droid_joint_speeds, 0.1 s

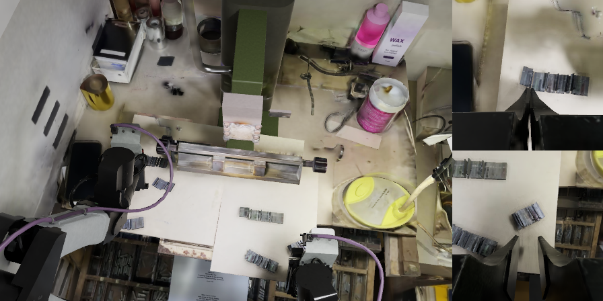R joints 22 10 8 -34 16 12, 180 -200 38, 81 3 -58, 4 -100 0, 22. L joints -12 93 28 31 -12 -7, 372 188 20, 84 5 -54, 5 -100 -2, 0. Camera 9 -44 901, 43 2 -90, 9 -100 2

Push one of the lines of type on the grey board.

[-0.04, 0.05, 0.00, 0.04, -0.04, -0.03, 0.74, 0.00, 0.00, 0.02, -0.03, -0.01, 0.00, 1.00]
